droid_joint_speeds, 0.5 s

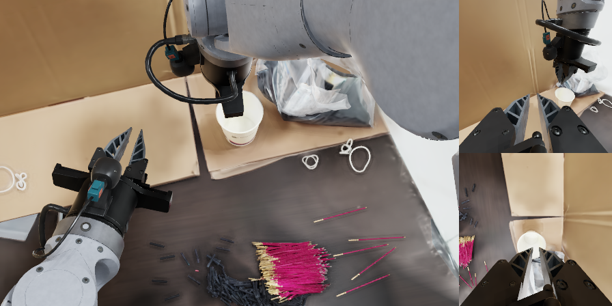R joints 28 -96 -72 -73 91 19 35, 507 -51 161, 16 1 -99, 99 0 16, 9. L joints 109 -66 -72 -130 -12 30 7, 423 81 212, 90 -32 -29, -36 -93 -10, 12. Camera 100 7 845, 41 -6 -91, -16 -99 0

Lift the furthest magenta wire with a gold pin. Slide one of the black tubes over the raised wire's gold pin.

[0.18, 0.21, -0.10, -0.47, -0.10, -0.17, -0.16, 0.89, -0.12, -0.01, 0.06, 0.05, 0.02, 0.07, -0.02, 0.87]
